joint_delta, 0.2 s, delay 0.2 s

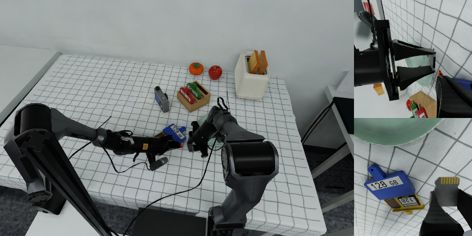R joints 11 92 -50 26 50 62, 259 -170 62, 1 35 -94, -91 -39 -15, 31. L joints -56 106 -47 13 -27 94, 241 -110 84, 40 -78 -48, 0 53 -85, 1. Camera -158 -172 766, 61 9 -78, 16 -99 1

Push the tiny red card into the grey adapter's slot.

R513482498505492516469 L500500500500500500499
